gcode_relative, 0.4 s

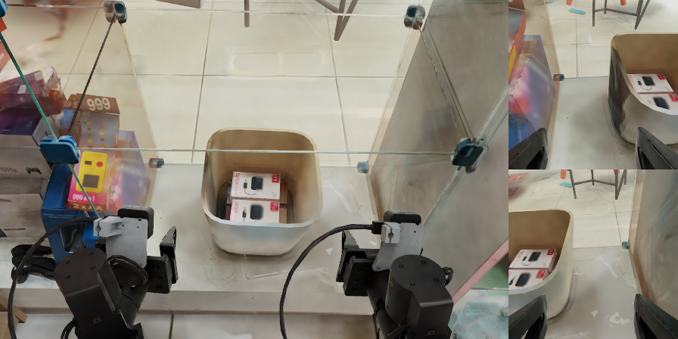R 252 -130 222, 94 11 -33, 8 -99 -10, 65. L 241 203 221, 94 -5 -33, -5 -100 3, 64. Camera -83 25 809, 61 3 -79, 6 -100 0

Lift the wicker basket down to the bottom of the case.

M2
